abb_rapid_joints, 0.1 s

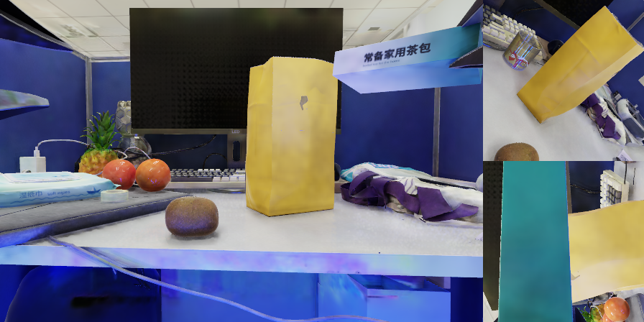R joints 38 5 11 -6 30 96, 229 -241 225, 99 12 -4, -6 10 -99, 31. L joints -10 15 5 9 25 -37, 227 188 195, 81 -59 -4, -43 -64 64, 71. Camera -42 -12 117, 100 0 -4, 0 -100 0
T_ROB_R: MoveAbsJ [37.6,5.2,10.8,-6.1,30.2,96.5], vmax, fine, tool0;
T_ROB_R: g_MoveTo 30.6;
T_ROB_L: MoveAbsJ [-10.3,14.9,5.0,9.0,25.4,-37.4], vmax, fine, tool0;
T_ROB_L: g_MoveTo 71.5;

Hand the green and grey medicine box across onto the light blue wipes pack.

T_ROB_R: MoveAbsJ [49.4,2.0,12.0,-10.9,35.6,94.5], vmax, fine, tool0;
T_ROB_R: g_MoveTo 0.0;
T_ROB_L: MoveAbsJ [-10.2,17.7,6.1,11.4,29.0,-44.2], vmax, fine, tool0;
T_ROB_L: g_MoveTo 69.7;
